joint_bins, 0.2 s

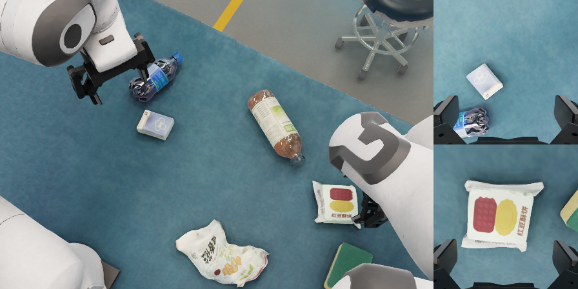R joints 21 1 -18 -151 21 143 0, 396 -195 100, -12 20 -97, -86 -52 0, 85. L joints -6 -35 13 -156 2 117 79, 329 275 260, -6 -10 -99, -86 52 0, 85. Camera 30 -77 1008, 35 18 -92, 46 -89 0

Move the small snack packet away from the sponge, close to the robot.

129 131 129 128 133 131 130 254 127 129 129 128 127 129 129 255
